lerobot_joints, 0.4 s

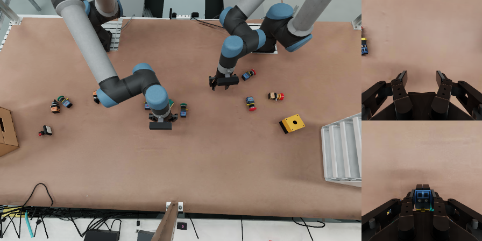R joints -151 -51 76 -115 -90 28, 569 -62 108, -1 0 -100, 1 -100 0, 29. L joints -239 -82 126 -135 -85 -64, 370 222 96, 9 2 -100, 10 -99 -1, 56. Camera 835 35 937, -31 -2 -95, -2 100 -2
{"right_j1.pos": -151.3, "right_j2.pos": -50.8, "right_j3.pos": 76.2, "right_j4.pos": -115.3, "right_j5.pos": -89.9, "right_j6.pos": 28.3, "right_grip.pos": 34, "left_j1.pos": -238.5, "left_j2.pos": -82.2, "left_j3.pos": 125.6, "left_j4.pos": -135.3, "left_j5.pos": -84.7, "left_j6.pos": -64.2, "left_grip.pos": 66}

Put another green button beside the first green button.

{"right_j1.pos": -147.8, "right_j2.pos": -39.9, "right_j3.pos": 65.4, "right_j4.pos": -115.4, "right_j5.pos": -89.9, "right_j6.pos": 32.3, "right_grip.pos": 0, "left_j1.pos": -223.6, "left_j2.pos": -90.8, "left_j3.pos": 136.6, "left_j4.pos": -140.8, "left_j5.pos": -83.7, "left_j6.pos": -51.8, "left_grip.pos": 66}
